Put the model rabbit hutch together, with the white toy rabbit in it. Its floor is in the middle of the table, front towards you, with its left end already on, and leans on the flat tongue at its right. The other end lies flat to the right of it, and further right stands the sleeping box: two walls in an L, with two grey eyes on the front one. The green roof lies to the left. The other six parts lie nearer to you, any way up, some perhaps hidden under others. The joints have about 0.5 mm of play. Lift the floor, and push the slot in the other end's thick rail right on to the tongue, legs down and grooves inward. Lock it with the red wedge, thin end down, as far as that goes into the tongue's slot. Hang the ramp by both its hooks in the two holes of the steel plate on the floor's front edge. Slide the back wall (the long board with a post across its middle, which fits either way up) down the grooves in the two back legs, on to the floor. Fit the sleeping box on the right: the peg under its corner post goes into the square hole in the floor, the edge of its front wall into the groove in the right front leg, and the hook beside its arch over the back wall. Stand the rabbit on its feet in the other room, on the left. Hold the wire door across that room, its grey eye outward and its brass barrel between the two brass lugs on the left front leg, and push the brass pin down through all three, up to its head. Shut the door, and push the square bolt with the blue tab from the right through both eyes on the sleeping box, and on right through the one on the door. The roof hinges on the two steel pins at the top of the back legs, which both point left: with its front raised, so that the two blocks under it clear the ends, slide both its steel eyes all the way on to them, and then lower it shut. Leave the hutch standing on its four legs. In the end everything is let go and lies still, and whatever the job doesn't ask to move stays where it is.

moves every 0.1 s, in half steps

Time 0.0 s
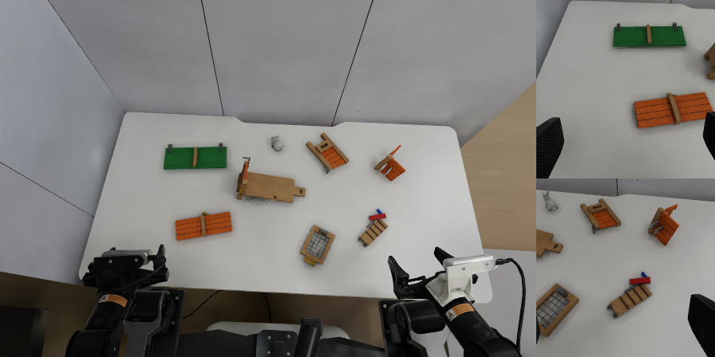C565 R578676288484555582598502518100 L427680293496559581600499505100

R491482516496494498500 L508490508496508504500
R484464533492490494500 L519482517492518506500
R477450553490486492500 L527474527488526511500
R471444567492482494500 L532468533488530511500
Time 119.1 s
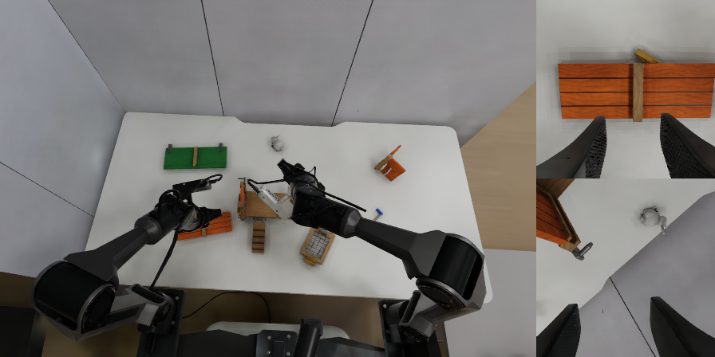C565 R524693344507577564429459557047 L449721321498598519598498521038

R536478506502514508500 L513538487496506502500
R530480505502512508500 L512532489
R528484503502512506500 L510528492
R524486501502510504500 L508524492498504502500
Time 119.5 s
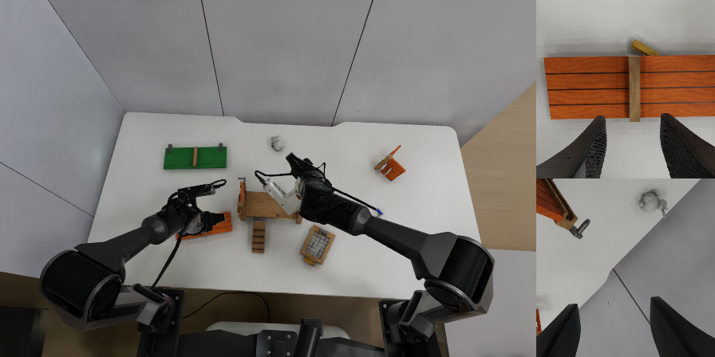C565 R527690345508576564433456560047 L450726319498598518598498520038

R522488501502510504500 L508522492
R522488501500510504500 L508522492496504502500
R524488501500510504500 L508522492
R520488499500508504500 L506518492
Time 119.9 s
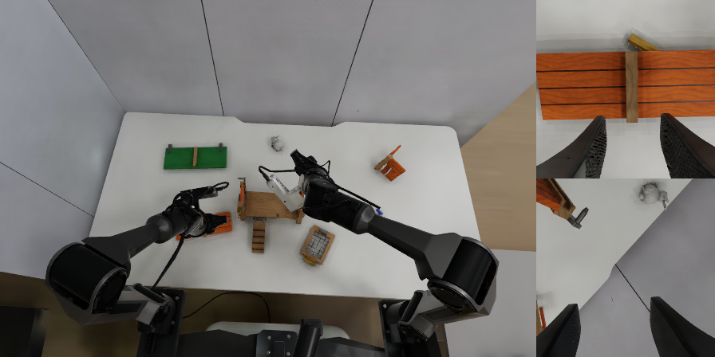C565 R529689346508576564436455562047 L451728319498599516598499519038

R516490499502506502500 L504512494
R512494497 L502508494
R510496496 L502508496
R510496498 L502508496
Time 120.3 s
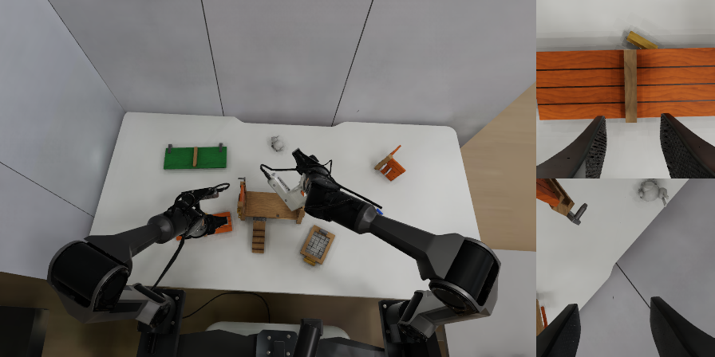C565 R530688346508576564438454563047 L451729318498599516598499519038

R510494498 L500506496
R508496498
R506496498
hold
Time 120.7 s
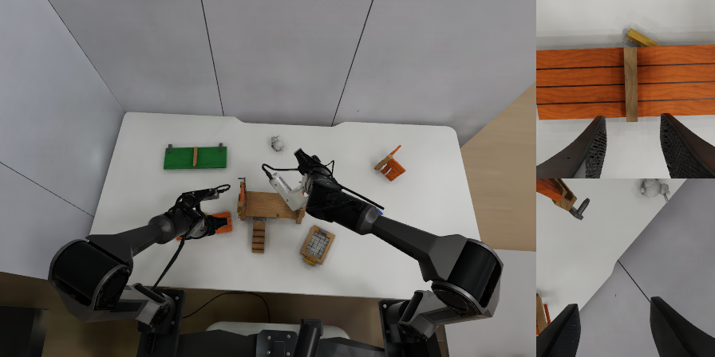C565 R531688346509576564438454564047 L451730318497599516598500518038

hold
hold
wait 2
L500512502502500500500
L500522502504500500500
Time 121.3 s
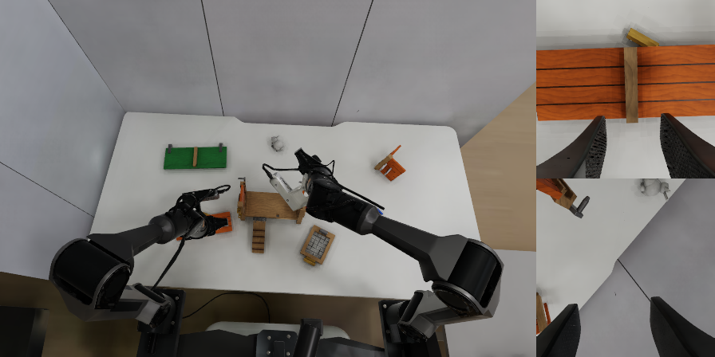C565 R531687346510576564438454564047 L451731318497599516598500518038

L500524502
L500522504
L500518504
L500518504
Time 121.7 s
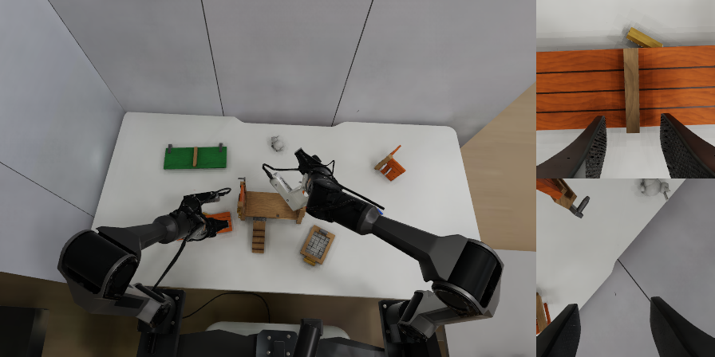C565 R531688346510576564438454564047 L451735318497598518598500517038

L498518504
L498516504
L496512502
L496506502
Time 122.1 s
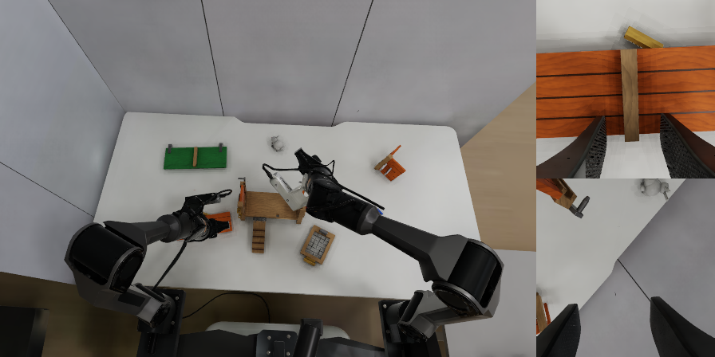C565 R531687346510576564438454564047 L452737318498598518599499517038

L496502502
L496502502
L496500502
hold
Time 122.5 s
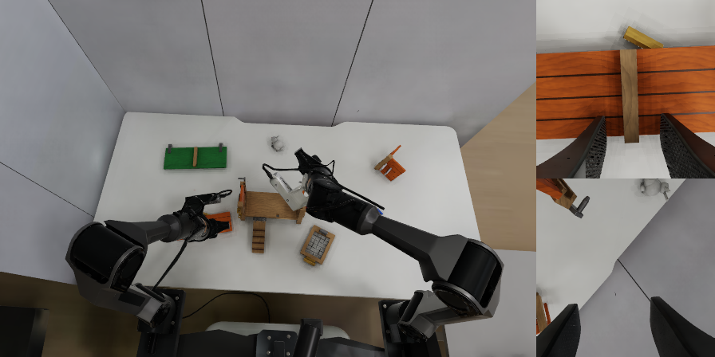C565 R531687346510576564438454564047 L452737318498598518599499517038

L498500500502498502468
L498500500502498502468
L498500500500498500483
hold
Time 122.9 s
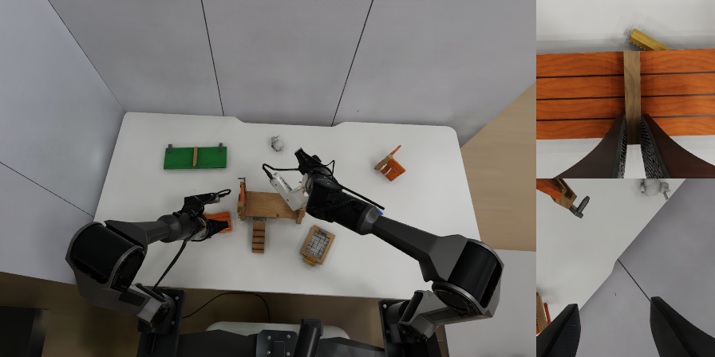C565 R531687346510576564438454564047 L451737319497598519598500518010

hold
hold
hold
hold
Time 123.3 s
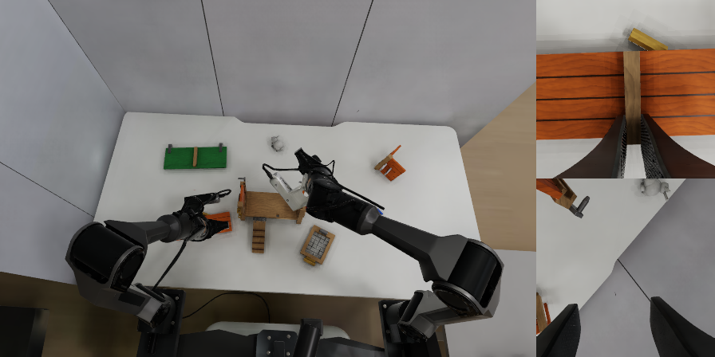C565 R531687346510576564438454564047 L451737319497598518598500518010

hold
hold
R504502500496508508492 L500472502502500500490
R508502500495514514492 L498444502
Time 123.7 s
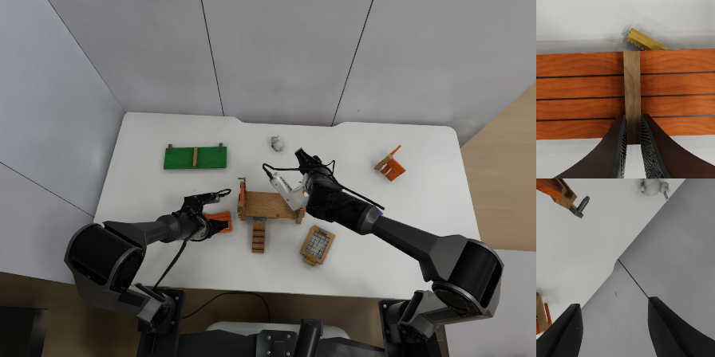C565 R532688346510576564440453565042 L451736319497598519598499518010

R508502500493520520495 L501438530508506504491
R508502500491524522500 L505444558514514505491
R506500500491524522500 L508452576520516505491
R504496500491524524500 L508456586524520507491
